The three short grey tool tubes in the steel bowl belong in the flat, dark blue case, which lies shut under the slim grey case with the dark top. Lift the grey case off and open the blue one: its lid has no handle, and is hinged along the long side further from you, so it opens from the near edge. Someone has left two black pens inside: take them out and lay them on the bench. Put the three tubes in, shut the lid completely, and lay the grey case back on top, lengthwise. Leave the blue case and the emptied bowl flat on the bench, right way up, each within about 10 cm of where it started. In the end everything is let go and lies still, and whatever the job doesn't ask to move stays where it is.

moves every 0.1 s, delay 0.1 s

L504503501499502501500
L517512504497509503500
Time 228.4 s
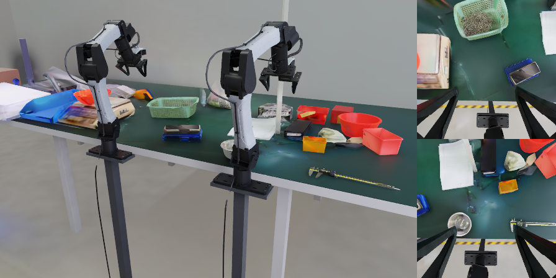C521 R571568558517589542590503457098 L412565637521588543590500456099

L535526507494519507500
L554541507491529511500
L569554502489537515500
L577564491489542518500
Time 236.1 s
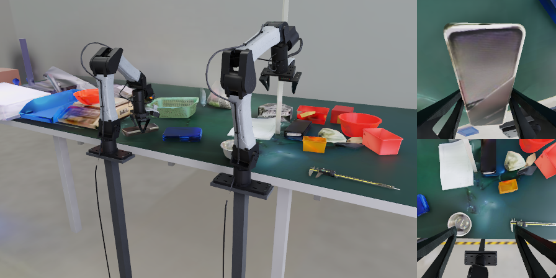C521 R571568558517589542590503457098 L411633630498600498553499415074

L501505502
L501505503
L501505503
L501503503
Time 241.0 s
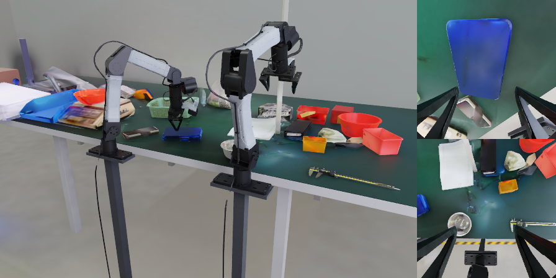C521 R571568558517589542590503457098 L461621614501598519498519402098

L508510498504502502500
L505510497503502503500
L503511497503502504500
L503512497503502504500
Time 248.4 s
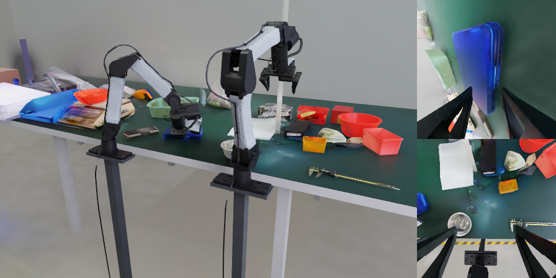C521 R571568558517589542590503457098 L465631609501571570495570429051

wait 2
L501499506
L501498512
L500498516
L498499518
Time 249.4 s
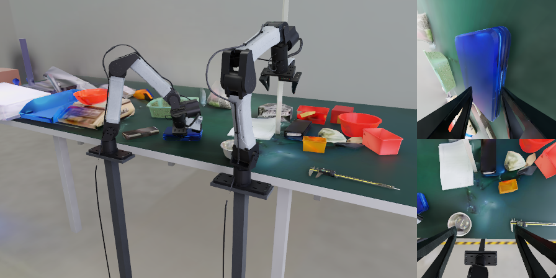C521 R571568558517589541590503457098 L466630613504572569494569428051

L499481522
L501477521
L502475521503498500500
L504472520503498499500
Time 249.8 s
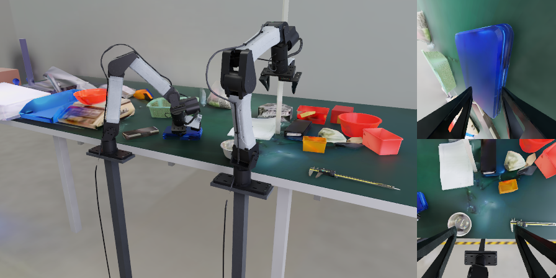C521 R571568558517589541590503457098 L465629615502574568493568427051

L504472518503499498500
L506470516504499497500
L506470504504499497500
L505472492504498497500
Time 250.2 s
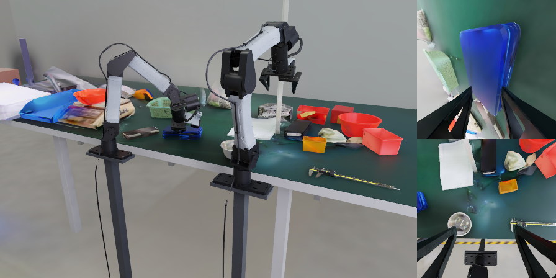C521 R571568558517589541590503457098 L464626617501574567491567426051

L505482482504498496500
L507492475503498494500
L507505479502498494500
L504513486501497496500
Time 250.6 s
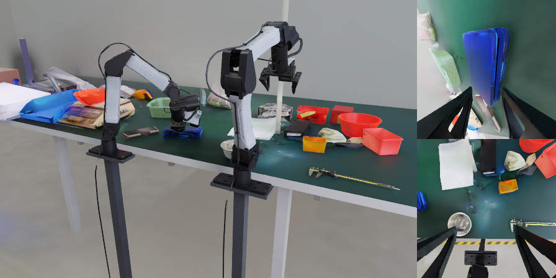C521 R571568558517589541590503457098 L464623611502572569491569428051

L499514494501497498500
L497519498
L498520501
L498520502
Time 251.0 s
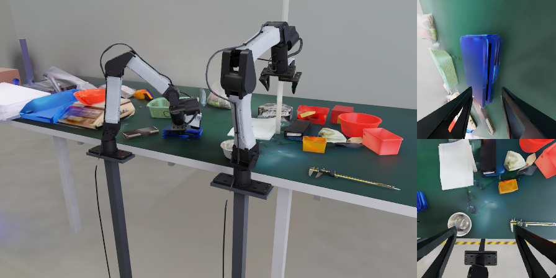C521 R571568558517589541590503457098 L465626608504571570497570429051

L497515505499500504500
L497509508499500503500
L498507510499500503500
L497507512499500504500
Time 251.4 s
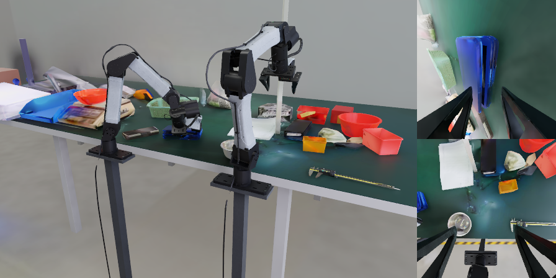C521 R571568558517589541590503457098 L466629608505571570497571429051

L496506512499500504500
L496507511499500505500
L496507508499500505500
L497507506499500504500
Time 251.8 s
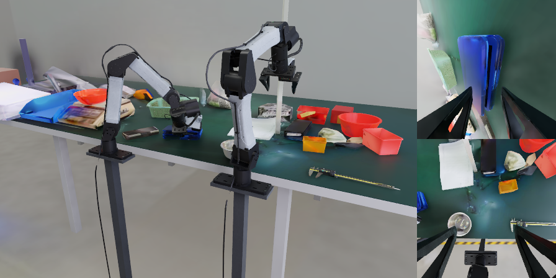C521 R571568558517589541590503457098 L466629611504570571497571430051

L498507504499501504500
L497507504499500504500
L496507504499500504500
L497507504498500503500
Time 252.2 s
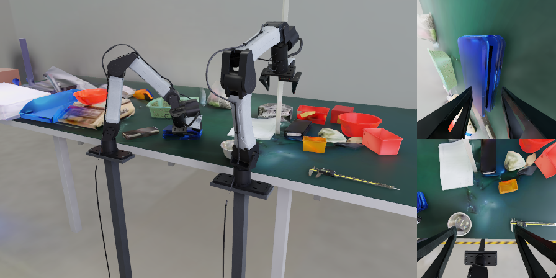C521 R571568558517589541590503457098 L466629611504570571497571430051

L497505503499500503500
L499504501
L500503500
hold
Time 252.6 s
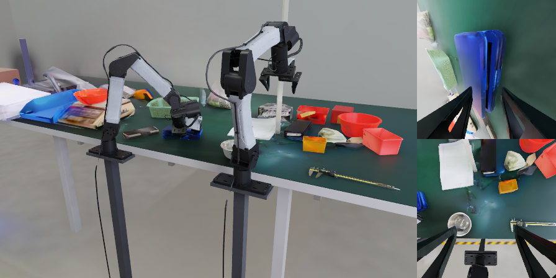C521 R571568558517589541590503457098 L465630612502571571495571429051

hold
hold
hold
L500495504499501499500
L499491507500502499500
